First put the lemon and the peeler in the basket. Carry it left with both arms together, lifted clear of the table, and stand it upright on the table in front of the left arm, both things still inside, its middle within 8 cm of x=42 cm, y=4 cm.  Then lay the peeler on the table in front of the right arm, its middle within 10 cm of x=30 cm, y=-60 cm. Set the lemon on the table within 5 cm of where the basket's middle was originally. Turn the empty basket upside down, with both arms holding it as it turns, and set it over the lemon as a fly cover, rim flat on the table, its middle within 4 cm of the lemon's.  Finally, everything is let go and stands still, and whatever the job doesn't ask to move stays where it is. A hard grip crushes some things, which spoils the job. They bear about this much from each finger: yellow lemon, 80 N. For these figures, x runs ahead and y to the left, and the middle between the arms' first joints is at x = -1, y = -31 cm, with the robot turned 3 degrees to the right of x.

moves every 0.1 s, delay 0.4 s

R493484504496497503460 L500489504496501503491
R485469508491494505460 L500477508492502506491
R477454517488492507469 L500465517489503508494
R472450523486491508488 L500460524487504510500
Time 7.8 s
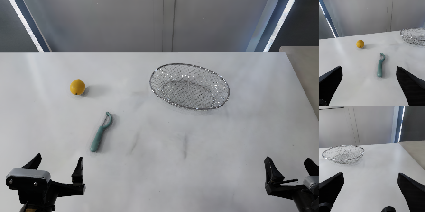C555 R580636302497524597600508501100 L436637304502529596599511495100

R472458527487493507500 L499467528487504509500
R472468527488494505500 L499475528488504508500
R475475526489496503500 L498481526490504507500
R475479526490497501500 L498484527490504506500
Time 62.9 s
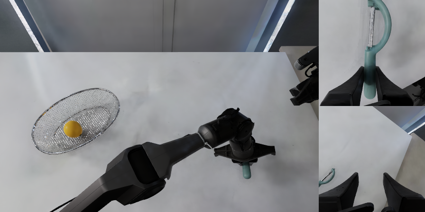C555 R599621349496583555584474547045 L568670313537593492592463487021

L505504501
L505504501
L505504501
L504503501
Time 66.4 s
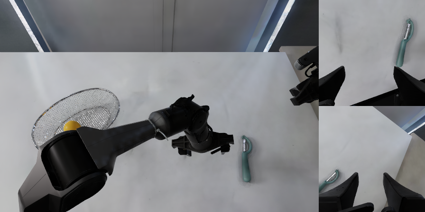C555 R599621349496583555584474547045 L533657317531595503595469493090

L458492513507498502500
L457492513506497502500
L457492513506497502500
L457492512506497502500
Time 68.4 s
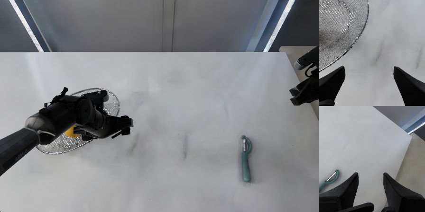C555 R599621349496583555584474547045 L463651330517595526598481505090

L472494507504499501500
L469495507503499501500
L462495507504498502500
L457495508504498502500
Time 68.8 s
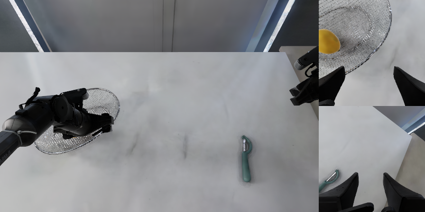C555 R599621349496583555584474547045 L449650332514594529598483508090

L468496506503499502500
L472499507
L472502509
L478501508
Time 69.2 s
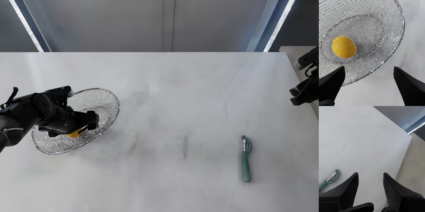C555 R599621349496583555584474547045 L439649334512594533598484510090

L483502508
L486504508
L486507509
L487509510
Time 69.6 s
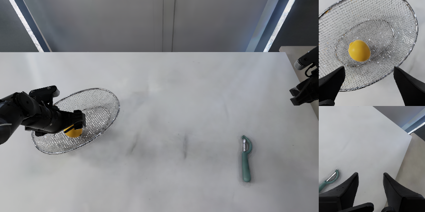C555 R599621349496583555584474547045 L429650335511593534598484511090

L491509510
L494509508
L496508506
L497508504
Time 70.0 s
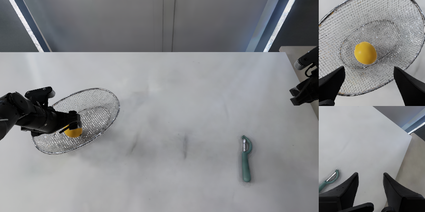C555 R599621349496583555584474547045 L425653336512594533598484510090

L497508504
L497508504
L498508504
L498505503
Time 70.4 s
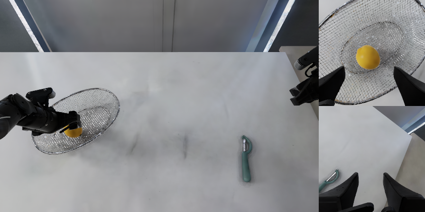C555 R599621349496583555584474547045 L424656338512593534598484510090

L498503503
L499501502
L499500502
L499500502
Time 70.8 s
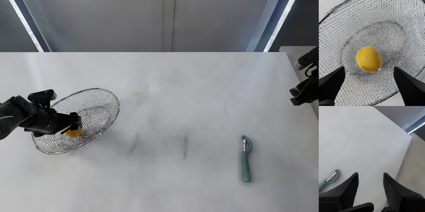C555 R599621349496583555584474547045 L424659339512593534598484510090

L499500501
L499499501
L499499501
L499499502
L499499502
L499499502
L498499502
L498499501
L500504503
L500509505
L501516508
L501519508
L502518508
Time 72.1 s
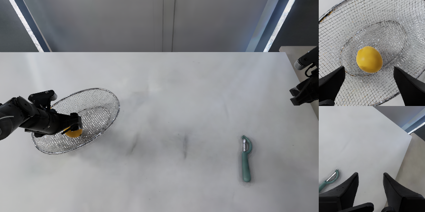C555 R599621349496583555584474547045 L424660339512593534598484510090

L502515507
L502511506
L501509506
L501509505
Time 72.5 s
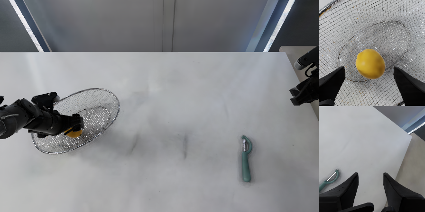C555 R599621349496583555584474547045 L424665341512593534598484511090

L501508504
L501508504
L501507504
L501505503
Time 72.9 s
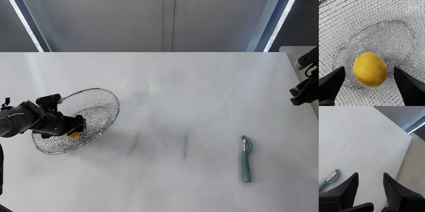C555 R599621349496583555584474547045 L424669343511593534598484511090

L501502502
hold
hold
hold
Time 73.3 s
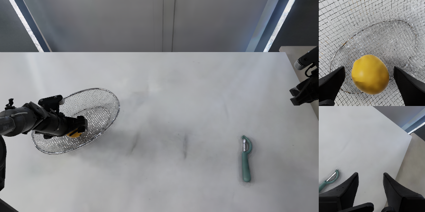C555 R599621349496583555584474547045 L425672344511593535598484511090

L500500501500500500492
L500500501500500500492
L500500501500500500485
L500499501500500500485
L500499501500500500485
L500499501500500500485
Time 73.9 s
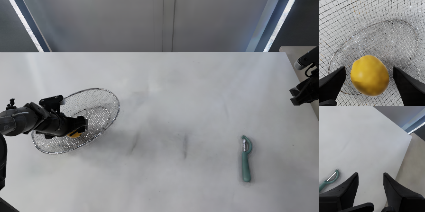C555 R599621349496583555584474547045 L425672344512593535598484511085

L500499501501500500485
L500499501501500500485
L499499501500500500485
L499499501500500500485
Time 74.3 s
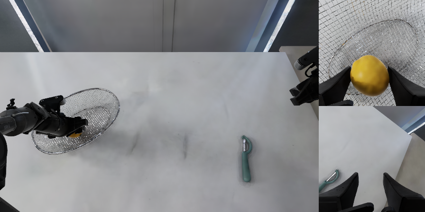C555 R599621349496583555584474547046 L425672344512593534598484511064

L499499500500500500492
L499499501500500500492
L500481500501500500492
L500463500
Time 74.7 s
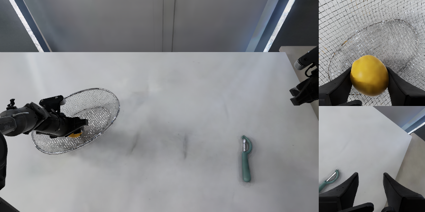C555 R599621349496583555584474547046 L425672344512593535598484511056

L501444501502499500490
L501432503503499500490
L513435506503499499490
L525440510503499499490
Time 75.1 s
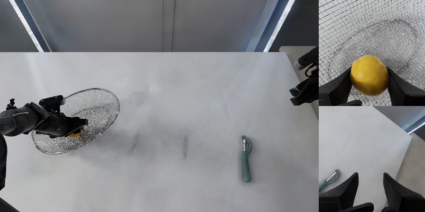C555 R599621349496583555584474547046 L425670344512593535598484511056

L535461512
L539478514502498499490
L538489514502498499490
L537495516503498499490
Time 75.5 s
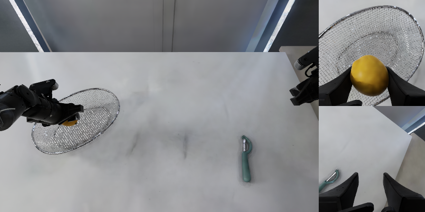C555 R599621349496583555584474547046 L426654345512592537598483511056

L537499519504498499490
L536500521505498499490
L536501522505498499490
L537500523505498499490
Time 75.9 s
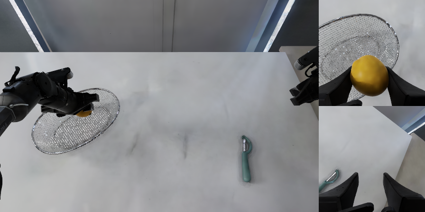C555 R599621349496583555584474547046 L441646349514592537597481512056

L537500522505497499490
L537499522505497499490
L538499522506498499490
L538499523506498499490
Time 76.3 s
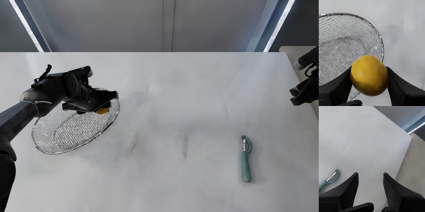C555 R599621349496583555584474547046 L454649353515591538597479512056

L539499523506498499490
L539498523506498499490
L538498523505498499490
L539497523505499498490
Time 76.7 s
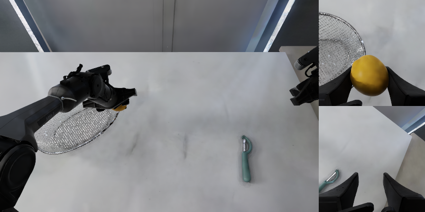C555 R599621349496583555584474547046 L467652358514590540597478514056

L539497522505499498490
L538498520505499498490
L539498520505498499490
L539498521505498499490
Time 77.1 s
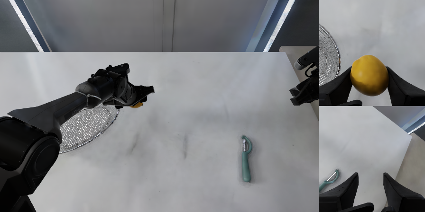C555 R599621349496583555584474547046 L480655364514589542596478515056

L538498520505498499490
L538498519504499499490
L538498519504499499490
L539498520504498499490
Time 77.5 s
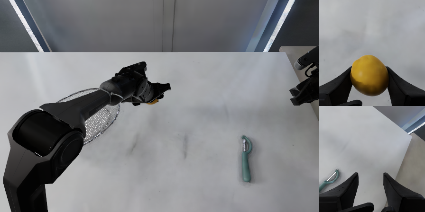C555 R599621349496583555584474547046 L493658369515588545596476515056

L527495515503498499490
L526497515503499499490
L529500516503499499490
L526499516503499499490
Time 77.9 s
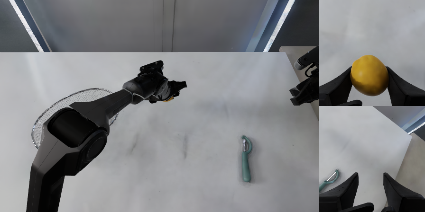C555 R599621349496583555584474547046 L507661375515587547596475515056

L523502514503499500490
L520504512
L514501511
L509500509
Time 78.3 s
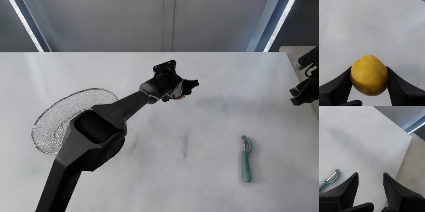C555 R599621349496583555584474547046 L517665379516586548595473516056

L506500509
L504500508503499500490
L502500508503499500490
L501498507503499500490
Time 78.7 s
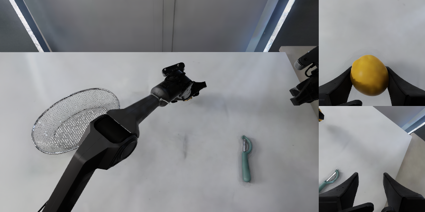C555 R599621349496583555584474547046 L524670381516586548595474516056

L502496507503500499490
L502495507504500499490
L502498507503500499490
L502499507503500499490
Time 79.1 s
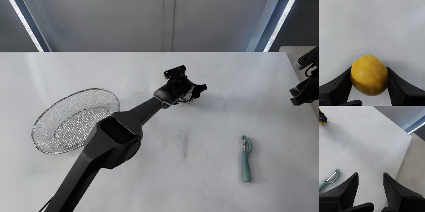C555 R599621349496583555584474547046 L525674382515586548595475516056

L501499506
L501498505
L500498505
L500498505
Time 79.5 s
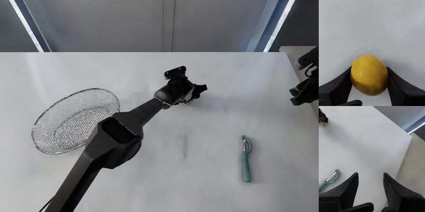C555 R599621349496583555584474547046 L525675383515586549595474516056

L500497505
L500498504
L500498504
L500498504
L500498504
L500497504
L499498504
L500498504
L500498504
L499498504
R491502499499500502500 L498483500502499499526
R481504499498501505500 L497469495502498499526
R480504499498502506500 L496467495501498499517
R482505498497507509500 L496457493499492496500
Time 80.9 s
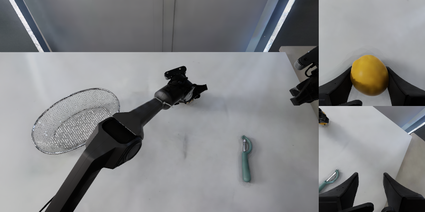C555 R599621349496583555584474547046 L526675383516586549595474516056

R483506497496511512500 L494454491497487494500
R487506496496511511500 L494461492496487494500
R486507496495512513500 L491458490496485492500
R484507496494513514500 L487456488495483491500
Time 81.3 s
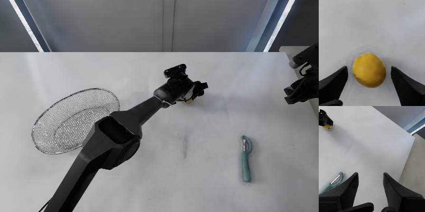C555 R594621350493583555586477546046 L525670382516586549595473517080

R486506496495511512500 L487464491495486493500
R485507497494512513500 L479469490494484493500
R484507497493514514500 L471472489494483492500
R487506498494511511500 L474478493495485493500
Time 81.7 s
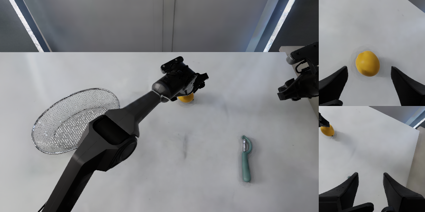C555 R590621349490584553593488535046 L524659379514587548589468532080

R487505498494513512500 L467482495495484492500
R486504499494514513500 L462487495494482492500
R483504499493517515500 L455492494493479490500
R482504499493518516500 L453493497494477489500
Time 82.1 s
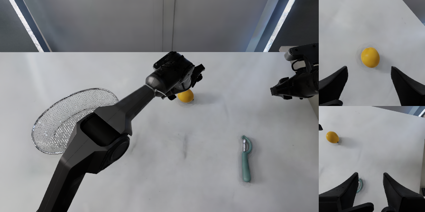C555 R586623349487586550597502522046 L519651375513589544580464548080

R482503499492519516500 L454494498494477489500
R482503499492519516500 L455495498494478488500
R482503499491519516500 L456495497494478488500
R482504499491519515500 L456496497494478488500
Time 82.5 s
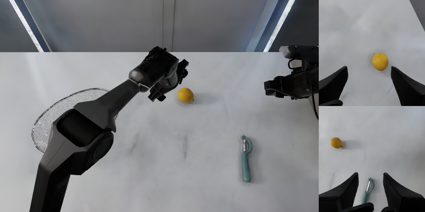C555 R581624349483587547599516506046 L507649372512591539566463565080

R483503499490519515500 L456496497494478489500
R483503498490519514500 L456496496494478489500
R483503498490519514500 L456496496494478489500
R482504498490519514500 L456496496494477489500
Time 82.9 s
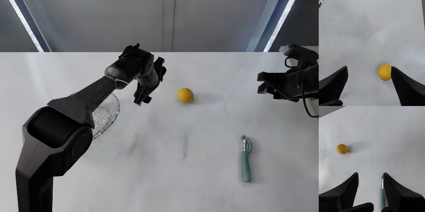C555 R576625349479587543593532483046 L493649371513593534544464582080

R483504498489519514500 L456496496493477489500
R483503498489519514500 L456497496493478489500
R483503498489519513500 L456497495493478489500
R483503498489519513500 L456498493493478489500
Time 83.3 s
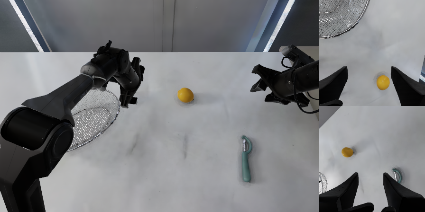C555 R571626348475588540582541460046 L479650369515594530519468593080

R483503499488519512500 L456498491492478489500
R483503498488519512500 L456498491492478490500
R482504498488519512500 L456498491491479490500
R482504498487519512500 L455499490491479489500
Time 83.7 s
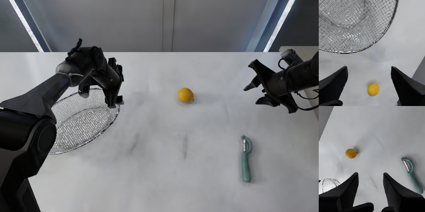C555 R566627348470589536565546439046 L465650368519594527492474596080

R483503498487519511500 L455499490491479489500
R483503497487518511500 L455500489491479489500
R488502497491513508500 L470499491494485492500
R488503498491512507500 L471501491493486492500
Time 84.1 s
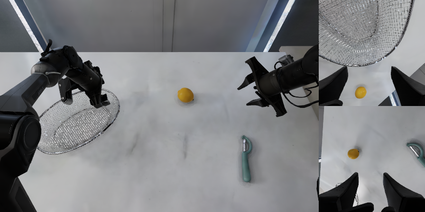C555 R560628349467589531544544422046 L451650367523594525466484593080

R486503498489514508500 L467502491492484492500
R488502498491511506500 L473502491493487493500
R487502497490513507500 L476500494495489494500
R486503497489514508500 L481499495496491495500
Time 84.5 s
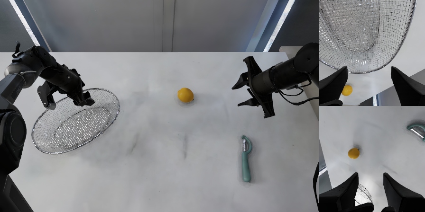C555 R556629349464589528525538411046 L438650366527593524446494584080

R483504497486518509500 L482498496496492495500
R481504497485519509500 L481498496496492495500
R481504496485519508500 L481498496496492495500
R481504496485519508500 L482498495496492495500
